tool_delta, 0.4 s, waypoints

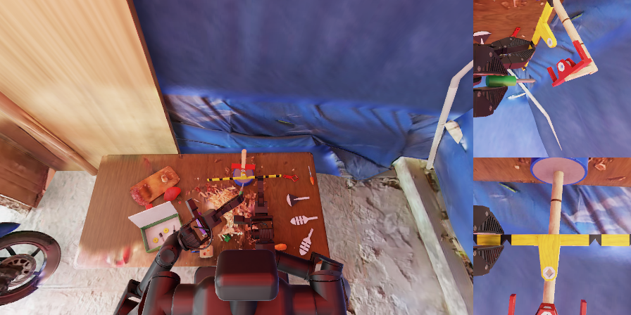R 99 1082 423, 3 6 100, -8 -100 6, 15. L 1 988 300, 78 17 60, 39 -88 -26, 15. Camera 1268, -1 90 44, 100 1 0

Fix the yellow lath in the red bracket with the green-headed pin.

R506499499495492509485 L515499517510506479485
